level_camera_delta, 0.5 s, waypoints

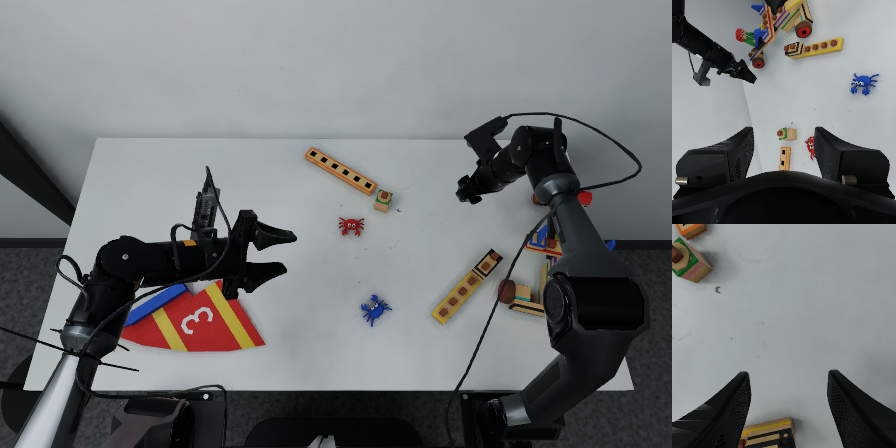R 286 738 428, -12 97 22, 85 -1 53, 53. L -77 602 234, 81 52 29, -29 77 -58, 53. Camera 884, 1 91 42, 100 -1 0

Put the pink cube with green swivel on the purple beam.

R361558531501424502499 L500500500500500500499
